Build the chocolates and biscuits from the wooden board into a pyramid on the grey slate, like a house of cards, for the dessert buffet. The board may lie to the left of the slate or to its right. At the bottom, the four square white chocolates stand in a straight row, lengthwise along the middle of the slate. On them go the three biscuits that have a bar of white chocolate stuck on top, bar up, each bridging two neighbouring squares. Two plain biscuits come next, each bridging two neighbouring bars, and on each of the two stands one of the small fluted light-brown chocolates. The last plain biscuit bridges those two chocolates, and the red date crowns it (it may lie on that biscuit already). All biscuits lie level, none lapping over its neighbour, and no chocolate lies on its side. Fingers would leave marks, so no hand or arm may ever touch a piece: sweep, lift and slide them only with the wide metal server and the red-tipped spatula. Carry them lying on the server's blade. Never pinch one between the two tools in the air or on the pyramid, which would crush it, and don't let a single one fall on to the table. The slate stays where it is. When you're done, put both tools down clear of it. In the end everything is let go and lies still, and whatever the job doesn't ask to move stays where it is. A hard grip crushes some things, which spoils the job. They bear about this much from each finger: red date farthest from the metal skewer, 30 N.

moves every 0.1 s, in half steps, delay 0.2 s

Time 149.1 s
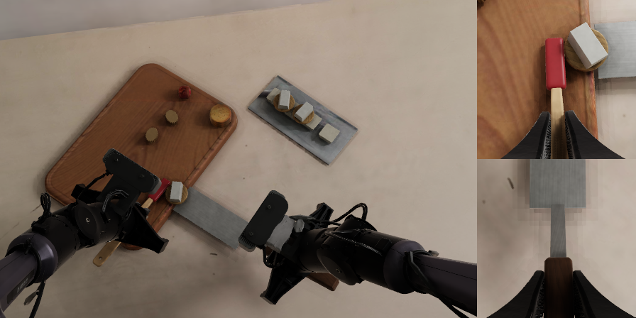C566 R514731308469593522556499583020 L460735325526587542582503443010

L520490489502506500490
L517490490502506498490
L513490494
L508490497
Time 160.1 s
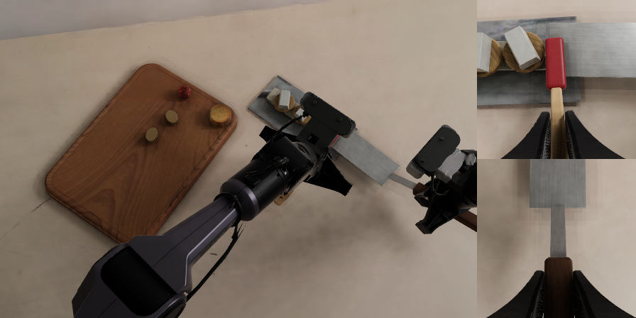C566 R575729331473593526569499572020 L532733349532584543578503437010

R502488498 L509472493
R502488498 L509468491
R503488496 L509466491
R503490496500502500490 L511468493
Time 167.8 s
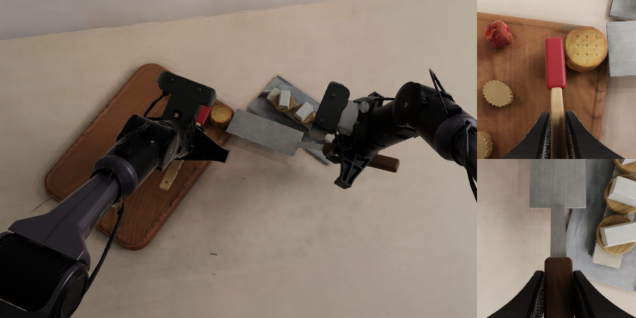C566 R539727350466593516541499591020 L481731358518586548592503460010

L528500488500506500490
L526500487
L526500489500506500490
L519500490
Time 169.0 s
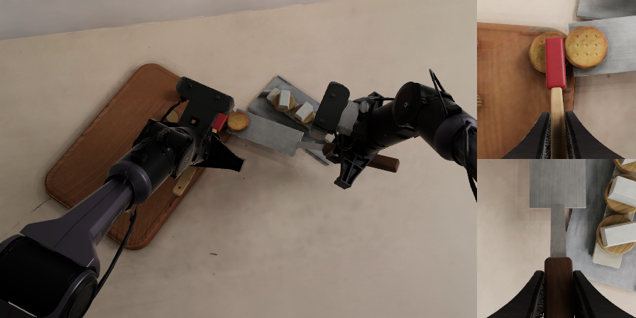C566 R539728350466593516541500591020 L486731355520586547589503455010

R499480504 L497472506
R499484504 L497478506
R499484504 L497480504
R500486502 L497480504
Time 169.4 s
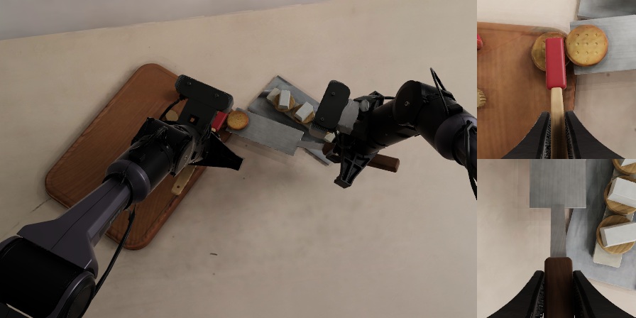C566 R539727350466593515541500591020 L486730355520586547589503456010

R500486502 L497482504
R500488502 L497484504
R500492502 L499490504
L500496502
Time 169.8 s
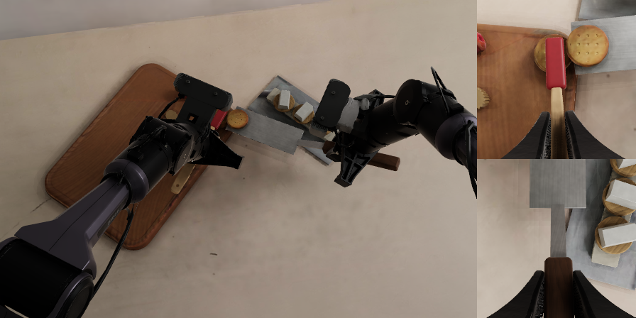C566 R539725350466593516541499591020 L486728356520586547590503456010

hold
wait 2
R502494500 L500488500
R502488500 L502476498
R510478499498504500490 L516456498500502500490
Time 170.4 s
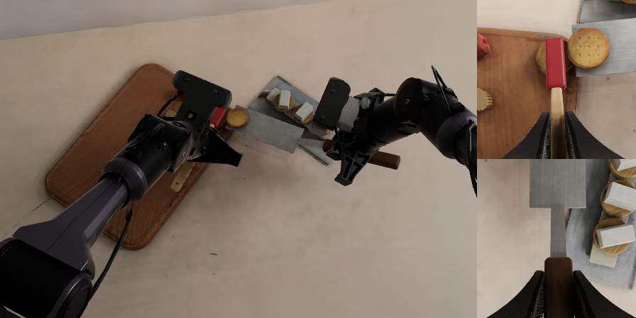C566 R539725350466593516541499591020 L486727356520586547590503456010

R516472498498506500490 L533442498500506500490
R529476496498512500490 L555448499500510500490
R543482496500516500490 L577460494500516500490
R543490496500516500490 L578476492500516500490
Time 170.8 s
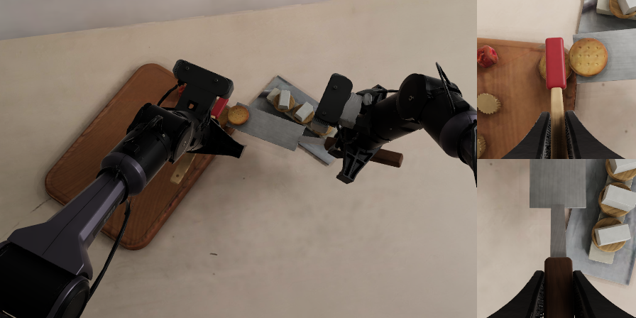C566 R540720349466593516542500591020 L488719357521585548589503455010

R545500492498518500490 L582500491498516502490
R547506492498520500490 L584514491498516502490
R545508492498520500490 L584518491498516502490
R547510496500520500490 L588524492498516502490
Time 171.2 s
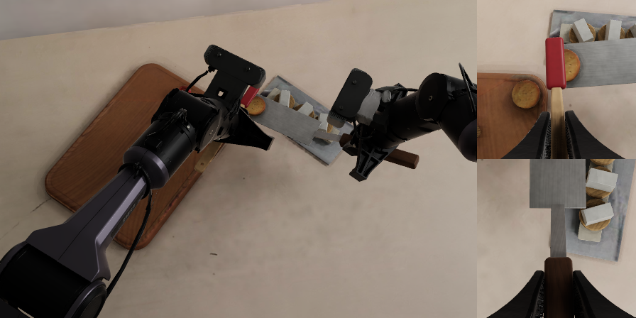C566 R546718348467593519550500587020 L501714357526584547585503448010

R545508498500518500490 L584526493498516502490
R540508499500518498490 L576528492498516502490
R530506500500514500490 L558528492498512502490
R524508501500512500490 L541532491498508502490
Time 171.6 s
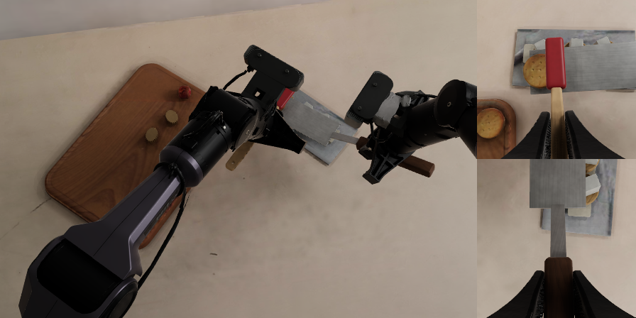C566 R552718347469593521557501582020 L513715358529584546581503442010

R520508501502508500490 L533536494498506502490
R518508500502508500490 L529536494498506502490
R514508500502506500490 L525532493498506502490
R512512502 L515528494
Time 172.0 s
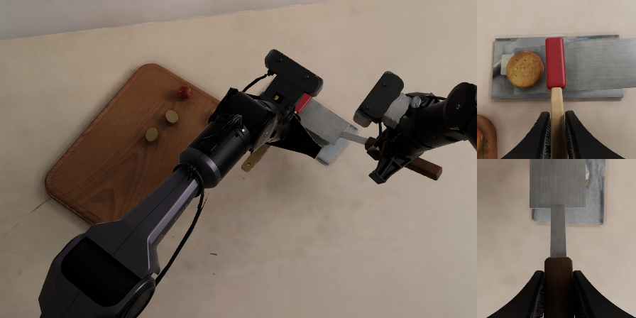C566 R555719347470593522561501579020 L519719358531584544579503438010

R512516504 L508528497
R511518506 L504528499
R509518505 L504526501
R510522503 L500528502
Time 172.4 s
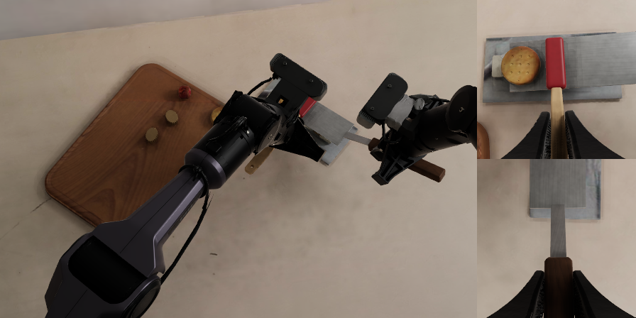C566 R556719347471593523562500579020 L520721357531584543578503437010

R510526503 L498532502
R510522501 L498528500
R508518501 L500524500
R506514501 L500522500
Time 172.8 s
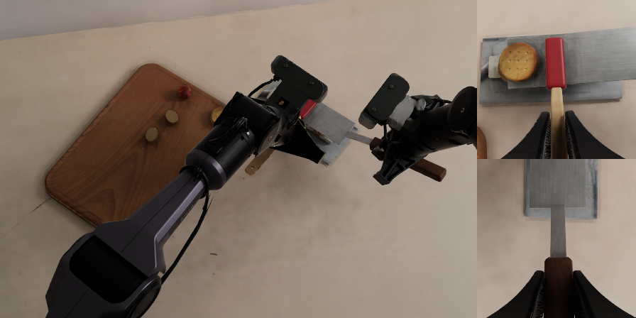C566 R557721348471593524562499579020 L520722357532584543577503436010

R504514501 L500520500
R504514501 L500520500
R504512501 L500520500
R502508500 L500516500
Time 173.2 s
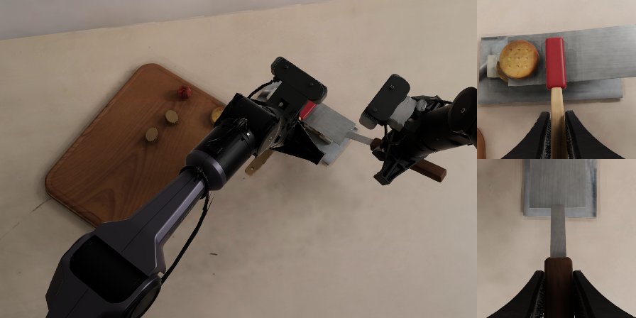C566 R557722348471593524562500578020 L520723357532584543577503436010

L500510500
hold
hold
hold
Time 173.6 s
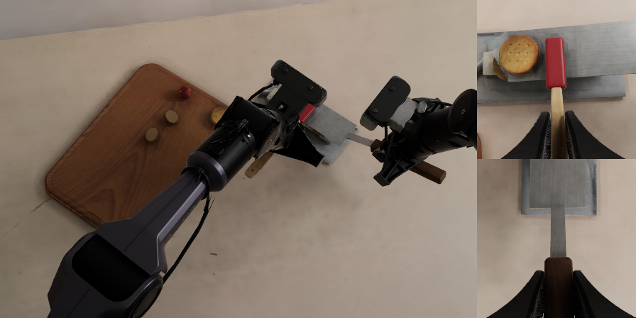C566 R558723348471593524563500578020 L520725357532585542577503436010

hold
R502500500 L500504500
R502502500 L500508500
R504504501500502498490 L500514502
R504506501 L498518502
R504506501 L498516502
R502506500 L500514500
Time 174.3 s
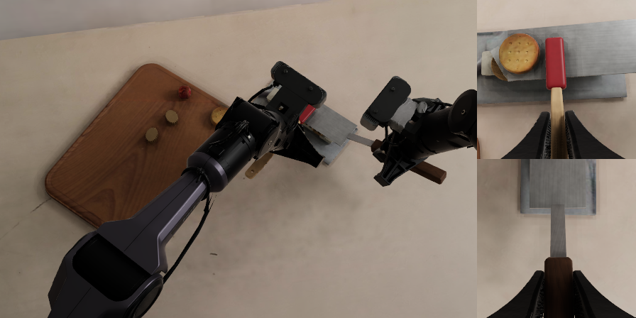C566 R558723348471593524563500578020 L520727357532585543577503436010

R502504500 L500508500
L500504500
hold
hold
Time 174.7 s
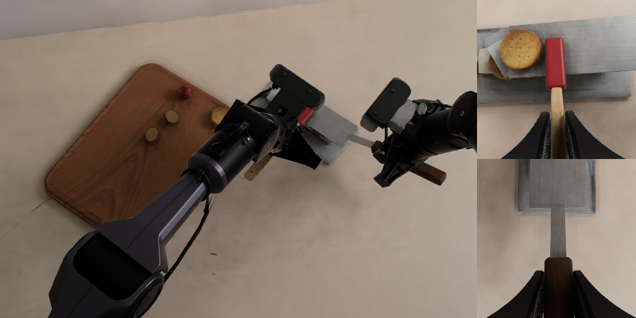C566 R558724348471593524563500577020 L520728358532585543577503436010

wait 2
R500494500 L498502500
R502486502502500500490 L498502502
R504488499 L496502501500498500490
R507490493502502500490 L496502503
R510492489 L496502501
R510492487
R510492487502502500490
R510492489504504501490
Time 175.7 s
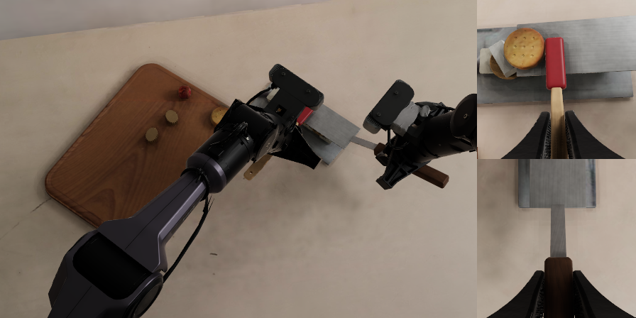C566 R560724346472593524564500577020 L520728358532585543577503436010

R508492489
R508492489
R508492489504502501490
R508490489
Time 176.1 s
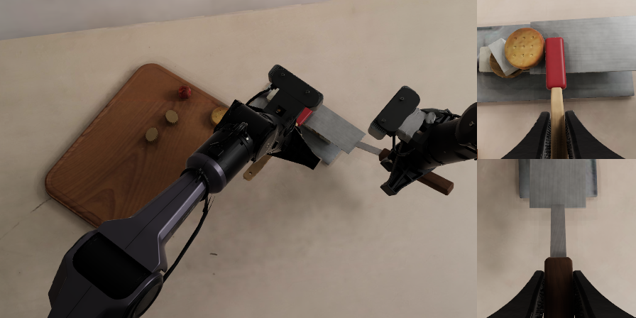C566 R561724344472593524566500575020 L520729358532585543577503436010

R510490489502504500490
R510492489
R507492491 L502496500
R505492493 L504496499
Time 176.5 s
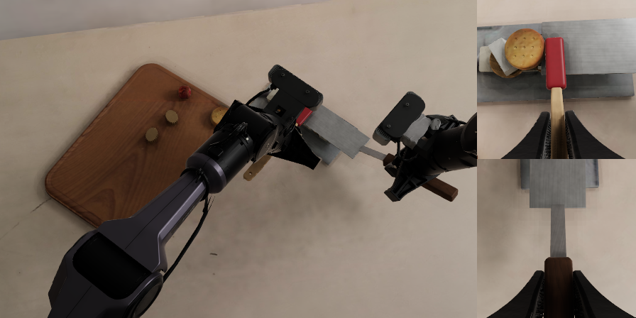C566 R563724342473593525567500574020 L520729358532585543577503437010

R503490494504502501490 L507488495
R501490496 L511482493
R500490498 L511478493500502502490
R500488500 L509474493
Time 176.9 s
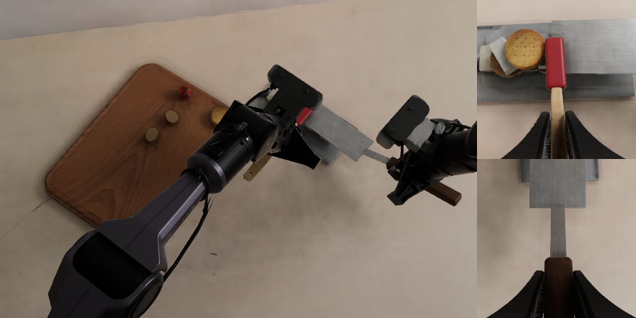C566 R564724341473593525568500574020 L520729358531585543578503437010

R500488500 L509472493
R500488498 L509474491
R500488498 L511472491
R500490498 L511472491
